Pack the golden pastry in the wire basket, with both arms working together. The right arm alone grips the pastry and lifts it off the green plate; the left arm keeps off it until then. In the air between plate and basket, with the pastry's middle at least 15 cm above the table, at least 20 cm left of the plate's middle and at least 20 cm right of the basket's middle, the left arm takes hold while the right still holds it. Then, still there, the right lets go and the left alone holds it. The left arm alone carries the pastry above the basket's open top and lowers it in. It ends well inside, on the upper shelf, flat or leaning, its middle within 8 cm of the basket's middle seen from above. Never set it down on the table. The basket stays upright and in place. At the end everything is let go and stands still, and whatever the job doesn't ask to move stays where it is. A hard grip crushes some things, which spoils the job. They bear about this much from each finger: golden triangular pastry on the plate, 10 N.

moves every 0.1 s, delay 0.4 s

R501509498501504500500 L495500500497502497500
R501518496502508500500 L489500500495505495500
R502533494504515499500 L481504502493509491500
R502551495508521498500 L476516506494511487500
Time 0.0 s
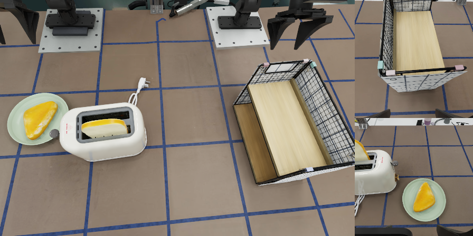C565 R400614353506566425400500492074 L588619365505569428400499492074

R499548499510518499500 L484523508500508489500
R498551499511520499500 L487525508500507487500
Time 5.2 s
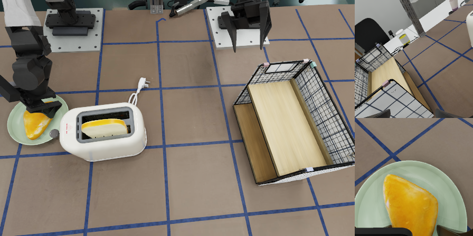C565 R393673331459576450422499562074 L559620364489529405417549525074

R501501498
R501501498
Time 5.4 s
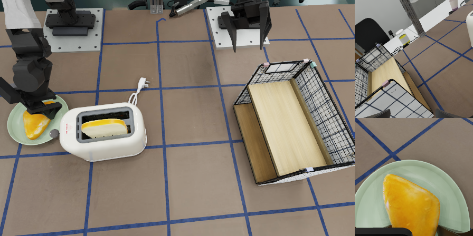C565 R393673331459576450422499562074 L559620364489529405417549525074

R501500498
R501500498
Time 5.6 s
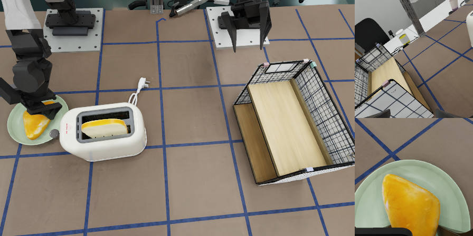C565 R392674331459576450422499562074 L559620364489529405417549525074

hold
hold
hold
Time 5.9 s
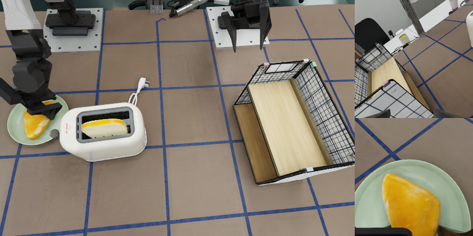C565 R392674330460576450421499561074 L559620364489529405417549525074

hold
hold
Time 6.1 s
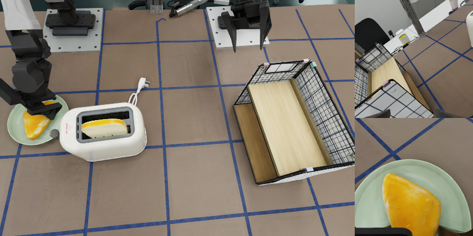C565 R392674330460577450420499561074 L559620364489529405417549525074

R501499499499500500488
R500499500500500500488
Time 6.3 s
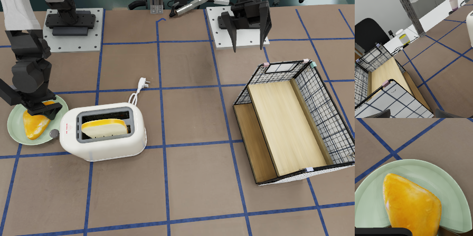C565 R393674330461577449420499560074 L559620364489529405417549525074

hold
hold
hold
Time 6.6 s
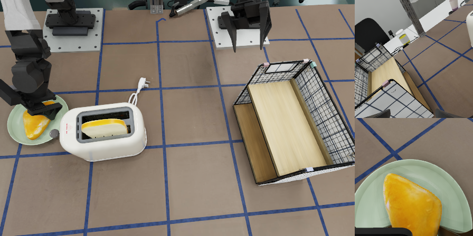C565 R393674330461577449420499560067 L559620364489529405417549525074

R500500501500501500507
hold
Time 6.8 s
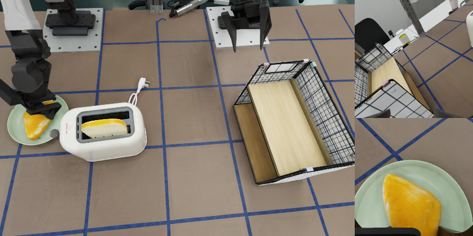C565 R393674330461577449420499560066 L559620364488529405417549525074

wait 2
R500487499497500501500 L496499500498502498500
R499473496494500501500 L493499499497505496500
R506461500492495501500 L489500498495507494500
R514449503490491501500 L485501498494509492500
R517450506490488501500 L484503499495510491500
R525462517495483501500 L483503499495511490500
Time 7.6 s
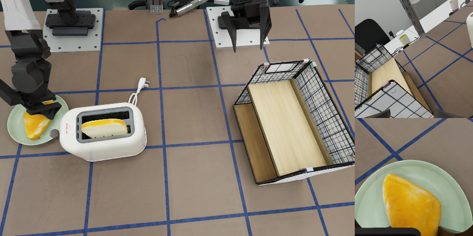C565 R393674330461577449420499560066 L559620364488527405417550525074

R531476526500479501500 L481502499494512490500
R526486525501481501500 L483501499495511491500
